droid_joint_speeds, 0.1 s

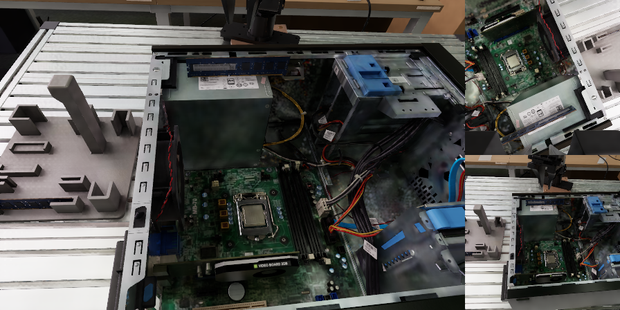R joints 7 106 116 -81 4 7, 358 39 237, 31 -3 -95, -1 -100 3, 21. Camera 669 120 388, -59 -15 -79, -31 95 5

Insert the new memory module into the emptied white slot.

[-0.08, -0.01, -0.01, -0.03, -0.21, -0.76, 0.71]
